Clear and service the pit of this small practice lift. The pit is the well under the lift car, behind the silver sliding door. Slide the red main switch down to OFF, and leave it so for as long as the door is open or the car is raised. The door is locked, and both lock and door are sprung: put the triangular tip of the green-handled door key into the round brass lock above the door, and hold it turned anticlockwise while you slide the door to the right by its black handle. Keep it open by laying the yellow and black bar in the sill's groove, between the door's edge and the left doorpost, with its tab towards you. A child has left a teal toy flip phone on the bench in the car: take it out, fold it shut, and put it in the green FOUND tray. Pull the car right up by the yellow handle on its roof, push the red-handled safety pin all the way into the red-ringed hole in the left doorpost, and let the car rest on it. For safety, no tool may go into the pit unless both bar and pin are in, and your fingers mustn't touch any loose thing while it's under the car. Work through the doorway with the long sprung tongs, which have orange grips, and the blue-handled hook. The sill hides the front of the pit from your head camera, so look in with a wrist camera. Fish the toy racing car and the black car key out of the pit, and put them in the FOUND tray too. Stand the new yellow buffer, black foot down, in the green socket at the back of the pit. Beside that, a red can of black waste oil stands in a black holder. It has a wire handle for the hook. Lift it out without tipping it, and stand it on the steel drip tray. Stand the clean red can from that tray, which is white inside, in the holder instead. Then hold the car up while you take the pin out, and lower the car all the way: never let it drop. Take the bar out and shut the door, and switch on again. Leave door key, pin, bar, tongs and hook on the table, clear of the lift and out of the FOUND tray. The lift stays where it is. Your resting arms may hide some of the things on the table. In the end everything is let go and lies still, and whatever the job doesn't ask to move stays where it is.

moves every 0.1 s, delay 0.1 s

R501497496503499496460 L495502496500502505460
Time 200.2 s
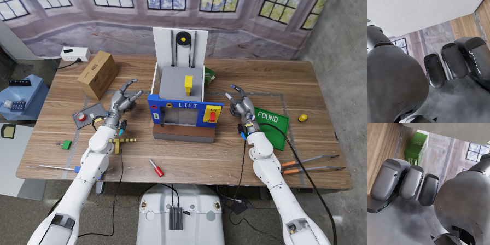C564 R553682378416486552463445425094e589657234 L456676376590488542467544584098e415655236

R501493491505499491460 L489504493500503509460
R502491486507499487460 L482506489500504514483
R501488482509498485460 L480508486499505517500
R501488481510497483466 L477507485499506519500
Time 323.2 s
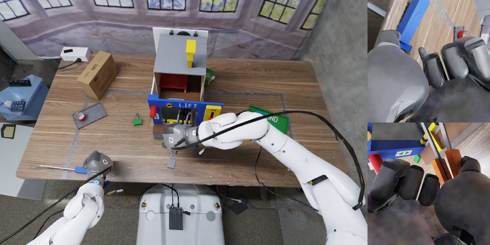C564 R498680320509587548598500482040e598631264 L414704295433574506508500600045e381623199

hold
hold
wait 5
R500499500500501500481
R500499500500501500481
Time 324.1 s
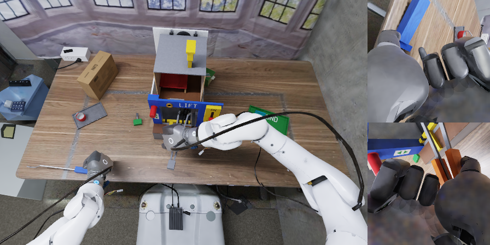C564 R498681320509587548598500482037e598632264 L414704295433574506508500600045e381623199

R499499500499500501490
R499500500500500501490
R501500501500500500490
hold
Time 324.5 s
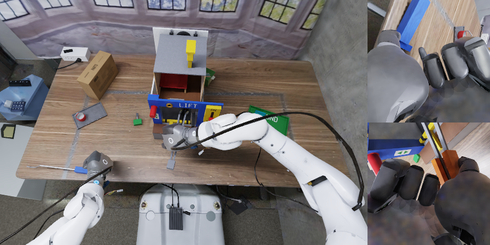C564 R497681320508588547598500482034e598632264 L414704295433574506508500600045e381623199

hold
hold
hold
R501489500
R501479500
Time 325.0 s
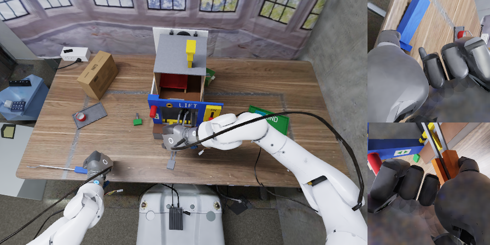C564 R497680319509588547598500482033e599631264 L414704295433574506508500600045e381623199

R499464496502500501490
R499455491504499501490
R498454479505498501490
R498458469505498501490
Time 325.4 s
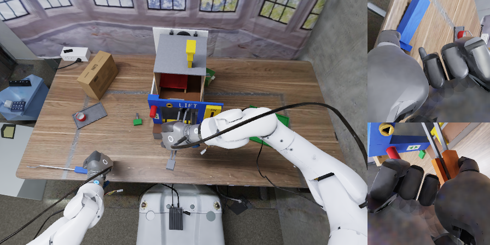C564 R497667315508587548598501482033e601627266 L414704295433574506508500600045e381623199

R498469465502497502490
R498478467500497503490
R500483469499498503490
R500490479
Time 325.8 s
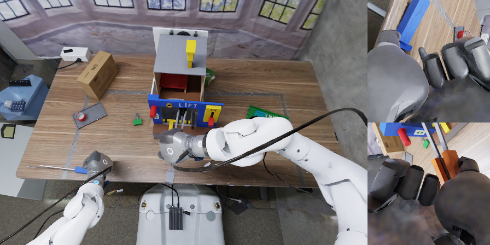C564 R497655302503587550599504486033e605623264 L414704295433574506508500600045e381623199

R500491479497500503490
R501488472494500506490
R501487467494499506490
R510492470492504506490
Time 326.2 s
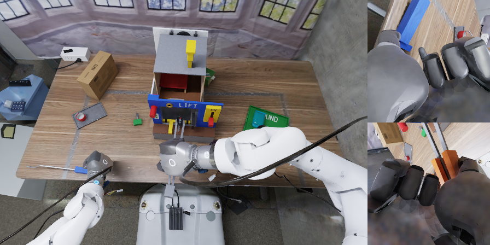C564 R497650291498590544599509487033e610622260 L414704295433574506508500600045e381623199

R516495471489507506490
R528503482490510503490
R534507491491513500490
R526508497494510498490
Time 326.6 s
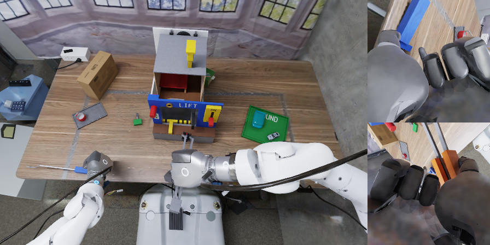C564 R504648282495595532596513475033e620617247 L414704295433574506508500600045e381623199

R525508499494509498490
R530508500493511499490e513488465
R528509502495510498490e508500470
R526508507497510498490
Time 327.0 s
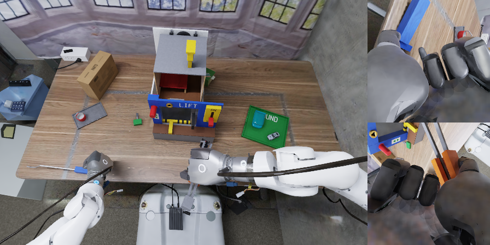C564 R515651282502597525591509461033e626611234 L414704295433574506508500600045e381623199

R528507513499511498490
R525506514499510498490e498519483
R522505517501510497490e494528490
R519502522503510498490
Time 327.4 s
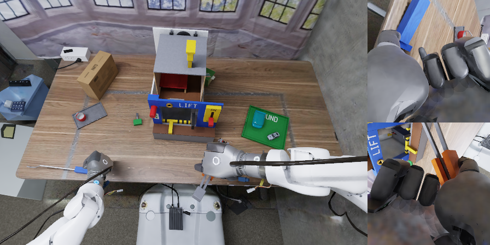C564 R526654287509597523585504448033e627613226 L414704295433574506508500600045e381623199

R520502525504510497490
R521503526504510497490
R522503527505510497490e496513496
R523503528505510497490e496513497
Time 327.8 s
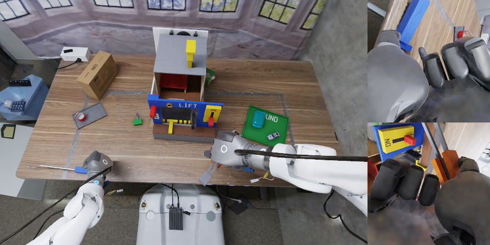C564 R535655298518594528578504437033e626618224 L414704295433574506508500600045e381623199

R512502517502506499490
R513503517502506499490
R519505523503508497490
R522507527503510497490
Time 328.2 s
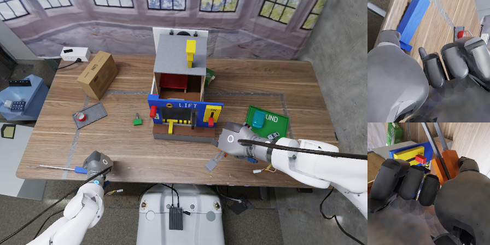C564 R542656306524592530571505429033e625621224 L414704295433574506508500600045e381623199

R514505517501506499490
R514507516500505499490
R519510521501507498490
R524512525501509498490
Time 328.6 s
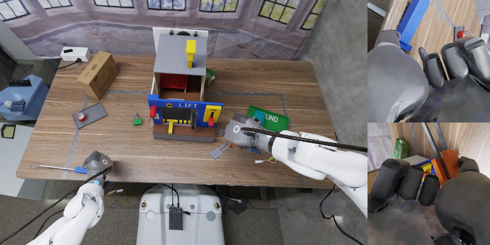C564 R550659315530591530563504423033e625621224 L414704295433574506508500600045e381623199

R514507515500506499490
R514508514500506499490
R519512519500507499490
R524515523499509499490
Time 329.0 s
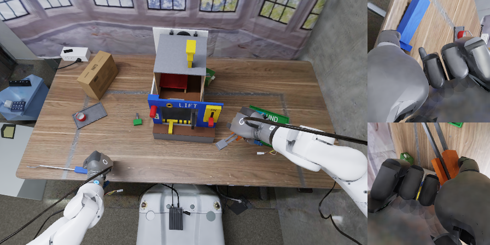C564 R557663322535589527556503417033e624622225 L414704295433574506508500600045e381623199

R515509515499506500490
R515510515500505499490
R518514518500506499490
R519516518499507499490
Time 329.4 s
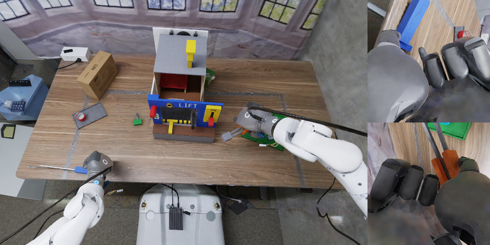C564 R565667329539589523548502412033e624623227 L414704295433574506508500600045e381623199

R511510512500504500490
R506510508500502500490
R505513506500502500490
R505514505
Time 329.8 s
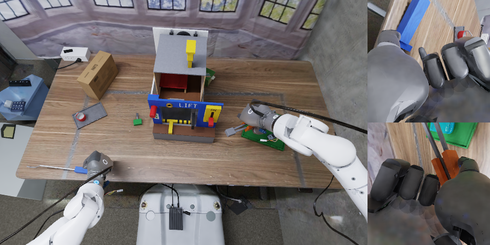C564 R570672334541589521543501410033e623624228 L414704295433574506508500600045e381623199

R503511503500502500490
R503509502
R501506501
R501506500
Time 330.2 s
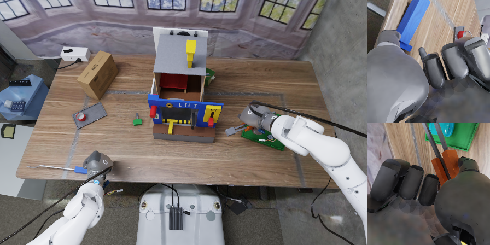C564 R571676336542588520541501409033e622626228 L414704295433574506508500600045e381623199

R500508500
R499509499
R499509499
R499506500
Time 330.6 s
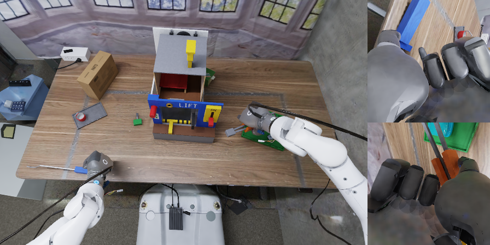C564 R572678336542588520541501409033e622627228 L414704295433574506508500600045e381623199

R500503500
hold
hold
hold
R500500500500500500514
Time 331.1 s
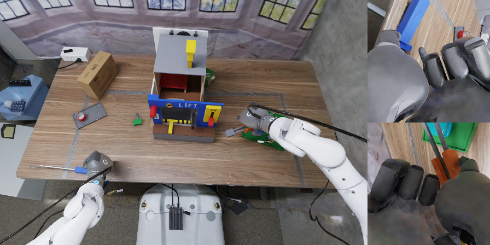C564 R572679336542588520541501409033e622627228 L414704295433574506508500600045e381623199

R500500500500500500509
hold
hold
hold
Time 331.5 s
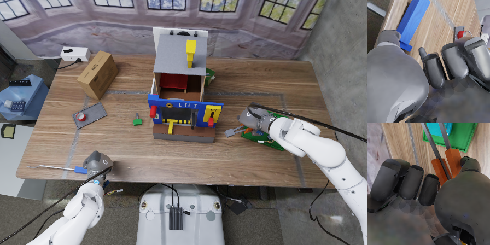C564 R571679336542588520541501409040e622627228 L414704295433574506508500600045e381623199

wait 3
R501493499
R501485498
R508484489503501495500
R514486481505502492500
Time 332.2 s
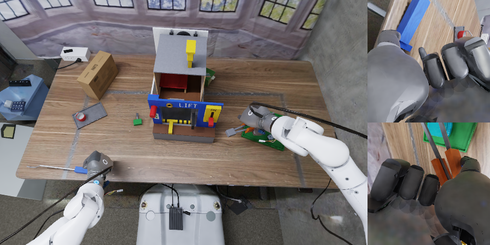C564 R573676335543588520540501408040e622626226 L414704295433574506508500600045e382623198

R518499473504502491500 Le503504494
R521508470504502489500 Le503505493
R521513468504502489500
R519517468503503491500
